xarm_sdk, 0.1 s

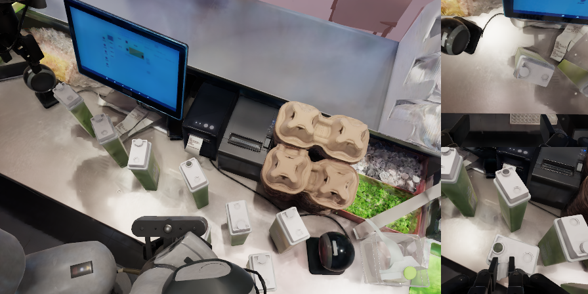R 188 151 224, 50 19 -84, 40 -92 2, 18. L 385 693 305, -20 0 -98, 1 -100 0, 89. Camera 105 27 906, 41 18 -89, 41 -91 0
right.set_servo_cartesian([187.9, 150.9, 224.5, 178.4, -32.5, 24.2])
right.set_gripper_position(169)
left.set_servo_cartesian([384.8, 693.2, 305.5, 179.9, 11.3, 0.3])
left.set_gripper_position(850)

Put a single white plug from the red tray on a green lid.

right.set_servo_cartesian([189.4, 160.5, 239.0, 180.1, -32.5, 23.8])
right.set_gripper_position(0)
left.set_servo_cartesian([384.8, 693.1, 305.6, 179.9, 11.3, 0.3])
